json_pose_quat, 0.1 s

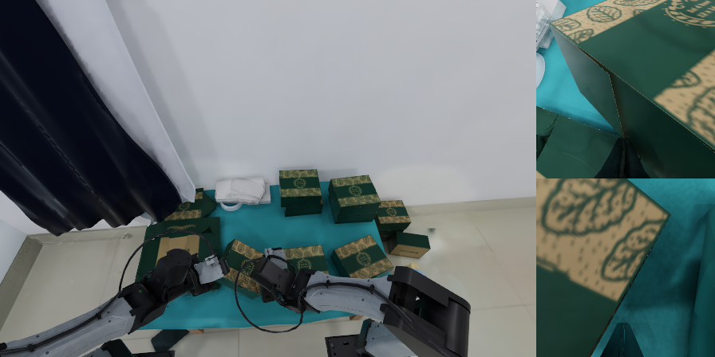R 190 -67 28, 39 27 -88, 19 -96 -21, 0. L 238 89 88, 56 -52 -64, -83 -35 -43, 0. Camera -46 -63 833, 62 -2 -78, -7 -100 -3
{"right": {"position": [0.190, -0.067, 0.028], "rotation": [0.122, -0.967, -0.071, -0.210], "gripper": 0.000}, "left": {"position": [0.238, 0.089, 0.088], "rotation": [0.031, 0.707, -0.568, 0.421], "gripper": 0.000}}

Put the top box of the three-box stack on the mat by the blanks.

{"right": {"position": [0.208, -0.055, 0.034], "rotation": [0.136, -0.958, -0.062, -0.246]}, "left": {"position": [0.219, 0.088, 0.057], "rotation": [0.062, 0.709, -0.591, 0.379]}}
